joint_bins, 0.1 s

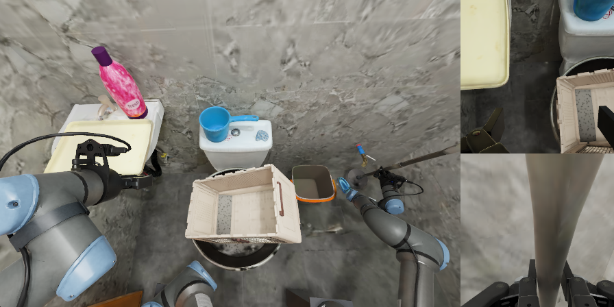R joints -121 -191 -42 34 102 -8, 761 -854 395, 90 -30 -31, -30 -95 5, 25. L joints -45 -54 -110 -85 69 39, 379 368 1028, 49 -1 -87, 2 -100 3, 87. Camera 190 59 1538, 49 6 -87, 7 -100 -3

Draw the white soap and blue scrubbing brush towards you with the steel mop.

126 129 122 134 139 126 0 128 128 128 128 128 128 255
